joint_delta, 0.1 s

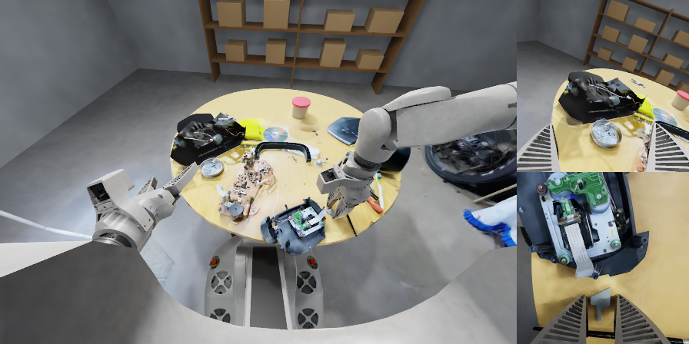R joints 33 -68 -130 -143 18 -59 46, 189 -222 16, 1 0 -100, 98 19 1, 36. L joints 142 -17 -9 -168 -18 32 -10, 213 252 175, 93 -1 -38, 12 -94 33, 119. Base. Head 0 50. Camera -115 23 572, 64 0 -76, 0 -100 0

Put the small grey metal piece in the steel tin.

R499501502502504500500496 B500500500
